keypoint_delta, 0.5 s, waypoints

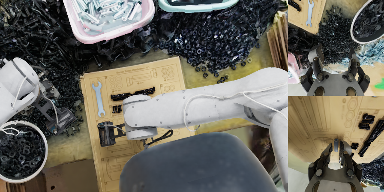R -8 1223 109, 0 100 0, -18 0 98, 22. L -281 1076 161, 0 100 0, -74 0 -67, 79. Camera 1242, 0 99 16, 100 0 0

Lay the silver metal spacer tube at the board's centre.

R501477500502500495500499504 L500500500496500497503500502
